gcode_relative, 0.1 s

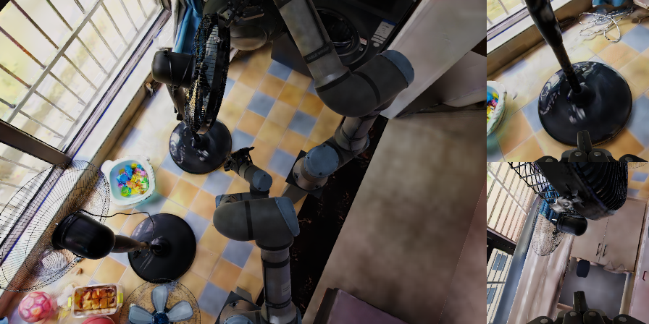R 419 -421 1201, 19 92 -33, -96 10 -27, 0. L 359 -250 483, 65 -23 -73, -55 -81 -23, 0. Camera 113 80 1929, 12 -23 -97, -89 -46 0

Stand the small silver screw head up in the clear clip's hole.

T1 G91 G1 X0.0 Y0.0 Z0.0 A0.0 B0.0 C0.0 S0.1
T2 G91 G1 X-11.6 Y19.0 Z-8.7 A1.9 B2.1 C1.1 S0.0
